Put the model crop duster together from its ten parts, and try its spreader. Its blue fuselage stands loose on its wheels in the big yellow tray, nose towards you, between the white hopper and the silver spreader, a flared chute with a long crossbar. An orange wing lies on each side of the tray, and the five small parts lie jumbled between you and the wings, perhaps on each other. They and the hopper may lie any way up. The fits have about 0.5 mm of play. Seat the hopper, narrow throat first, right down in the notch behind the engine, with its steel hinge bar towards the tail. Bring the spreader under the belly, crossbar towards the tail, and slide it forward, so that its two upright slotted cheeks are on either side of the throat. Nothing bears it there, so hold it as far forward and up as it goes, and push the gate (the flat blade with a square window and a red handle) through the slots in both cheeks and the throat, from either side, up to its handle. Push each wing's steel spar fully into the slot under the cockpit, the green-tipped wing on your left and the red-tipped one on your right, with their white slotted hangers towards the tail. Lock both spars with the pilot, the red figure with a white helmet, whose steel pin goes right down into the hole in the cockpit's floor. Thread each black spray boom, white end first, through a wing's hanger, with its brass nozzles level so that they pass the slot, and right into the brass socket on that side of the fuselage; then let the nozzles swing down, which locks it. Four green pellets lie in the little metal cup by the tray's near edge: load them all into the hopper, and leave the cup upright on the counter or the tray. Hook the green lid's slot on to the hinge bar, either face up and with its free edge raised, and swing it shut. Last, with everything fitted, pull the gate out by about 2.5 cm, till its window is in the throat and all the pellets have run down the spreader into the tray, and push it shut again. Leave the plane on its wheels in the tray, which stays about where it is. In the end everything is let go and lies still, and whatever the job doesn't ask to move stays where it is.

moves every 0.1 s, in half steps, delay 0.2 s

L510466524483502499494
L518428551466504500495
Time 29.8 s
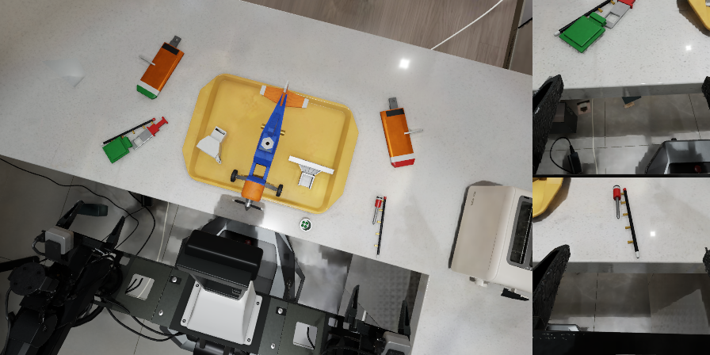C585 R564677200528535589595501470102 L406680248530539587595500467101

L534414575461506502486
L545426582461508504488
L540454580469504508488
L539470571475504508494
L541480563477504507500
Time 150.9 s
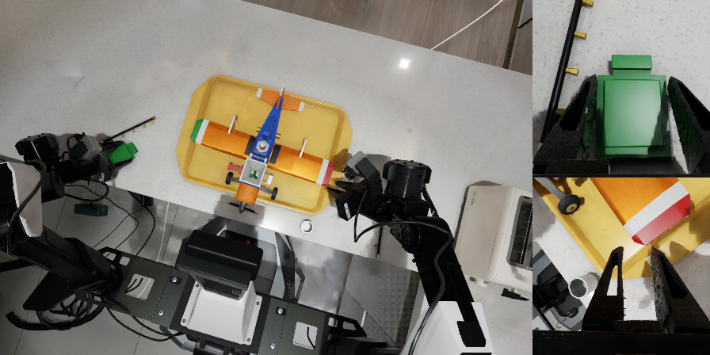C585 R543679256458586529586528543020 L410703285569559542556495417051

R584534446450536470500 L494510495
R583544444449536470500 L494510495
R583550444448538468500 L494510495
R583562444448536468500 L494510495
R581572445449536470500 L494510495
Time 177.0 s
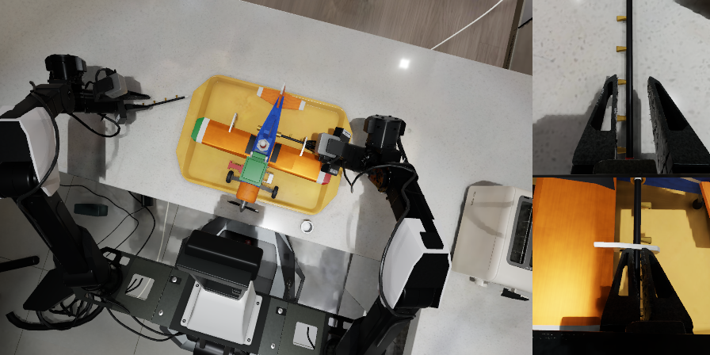C585 R526687286427559535533485593005 L425699317577562517524497403021

L503488501
L503490501
L503492501
L502494499
hold
hold
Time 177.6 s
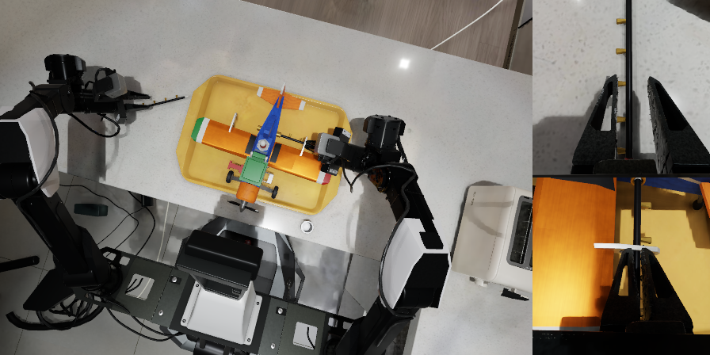C585 R526687286427559535533485593005 L426698317577561518524498403021

hold
hold
R501498502502500499514
R501498502502500499508
hold
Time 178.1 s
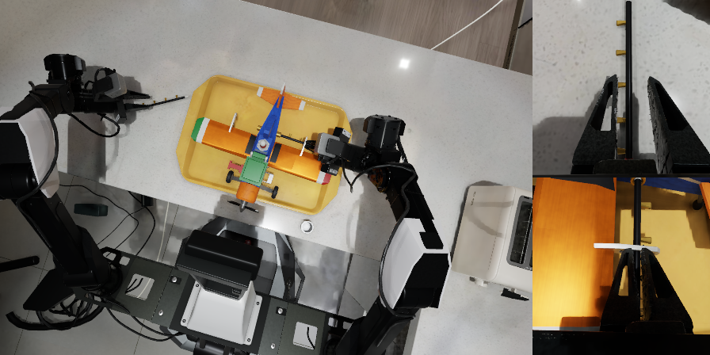C585 R526687286427559535533485593008 L426698317577561518524498403021

hold
hold
hold
hold
R506488498 L505508503
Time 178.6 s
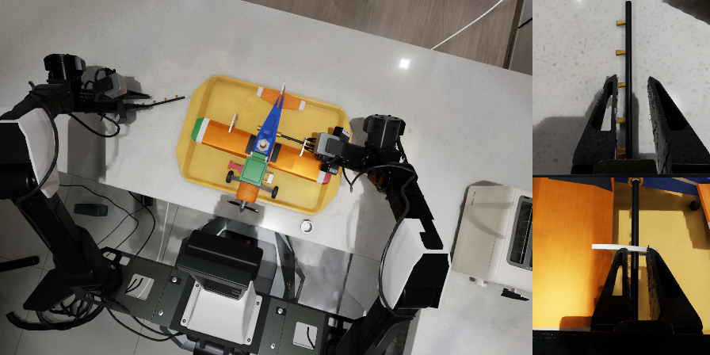C585 R526687286428559536533484593013 L426698317577561518524498403021

R510478497 L509514503
R511474496 L509516503501502502500
R510474499503500501500 L507516502
R511486501 L503512503
R509496503 L505510503
R507502502 L507514502
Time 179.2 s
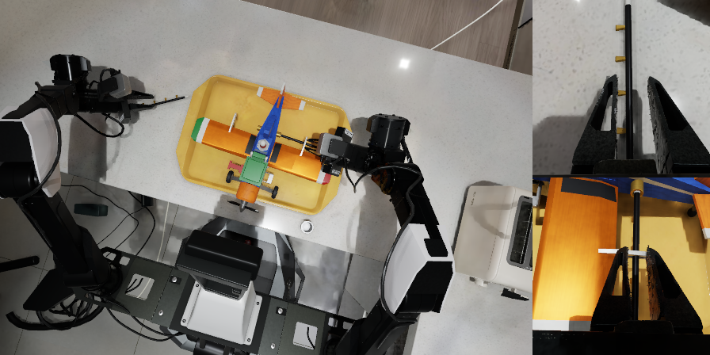C585 R526682285426558535532485593013 L428700317577561518523499403021

R507504502 L509516501
R506504500 L507518502
R506504500 L507516502
R504502501 L503512501501500502479
L500508500501500502479
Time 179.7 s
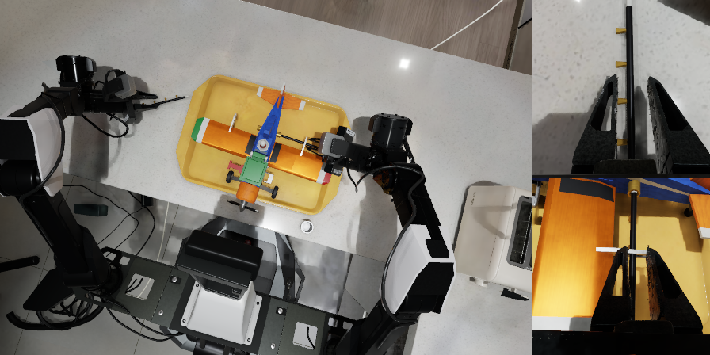C585 R527682285427558535533485593013 L430702318577561518523499403021

L498504501500498500491
L498504501
L498506501
L498506501
L498504501
